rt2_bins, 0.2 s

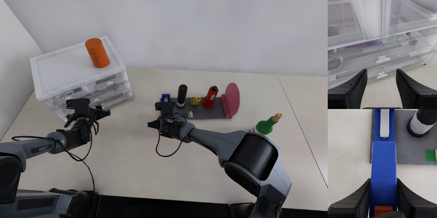R 337 2 54, 50 4 -86, 10 -100 1, 34. L 360 325 122, 84 20 -50, 22 -98 -1, 46. Camera 3 -2 709, 53 3 -85, 7 -100 1

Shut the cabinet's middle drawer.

0 128 128 128 128 128 128 255 124 127 130 128 128 128 137
